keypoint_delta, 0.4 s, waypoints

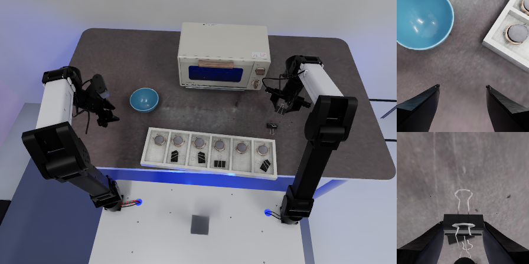R 346 785 552, -1 100 1, 89 1 -46, 40. L -292 718 478, 42 88 21, 44 1 -90, 49. Camera 857, 1 87 49, 100 -2 0

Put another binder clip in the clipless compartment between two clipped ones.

R376488401507500489493500509 L500500500502500496498500504
